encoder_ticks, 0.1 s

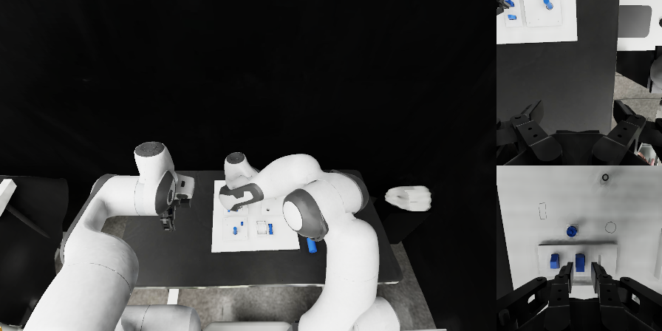R joints 11 31 18 -115 -16 143 -7, 531 38 58, 0 -1 -100, 2 -100 1, 23. L joints 0 -40 -1 -153 0 112 45, 331 247 307, -2 1 -100, -100 1 2, 85. Camera -111 21 1093, 65 -3 -76, -2 -100 2
2170,2396,2249,744,1870,3672,1966,23,2046,1594,2038,312,2049,3321,2559,85

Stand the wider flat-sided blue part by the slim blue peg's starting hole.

2172,2410,2247,747,1865,3685,1969,23,2046,1594,2038,312,2049,3321,2559,85
